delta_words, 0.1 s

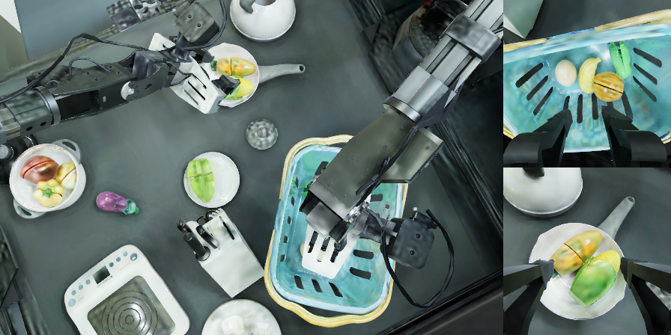R -44 678 285, 60 70 39, 66 -15 -74, 61. L 129 604 18, 22 97 -12, 39 3 92, 33. Camera 753, 1 99 17, 100 -1 0

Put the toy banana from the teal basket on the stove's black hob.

R tipaway 0 L left 2 down 18 away 2 tipaway 0 close 1
